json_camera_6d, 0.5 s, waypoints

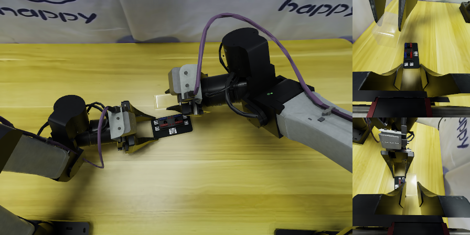R -13 -38 544, -93 11 36, -10 -99 5, 32. L -60 27 623, 96 -11 26, 18 96 -23, 50. Camera 629, -1 -23 -97
{"right": {"position": [-0.013, -0.038, 0.544], "rotation": [-0.361, -0.014, -0.933, -0.101, -0.993, 0.054], "gripper": 0.032}, "left": {"position": [-0.060, 0.027, 0.623], "rotation": [0.226, -0.267, -0.937, 0.177, 0.957, -0.230], "gripper": 0.050}}

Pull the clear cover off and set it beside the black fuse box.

{"right": {"position": [-0.005, -0.100, 0.539], "rotation": [-0.347, -0.171, -0.922, 0.366, -0.930, 0.034], "gripper": 0.019}, "left": {"position": [-0.062, 0.027, 0.625], "rotation": [0.236, -0.271, -0.933, 0.199, 0.953, -0.227], "gripper": 0.035}}
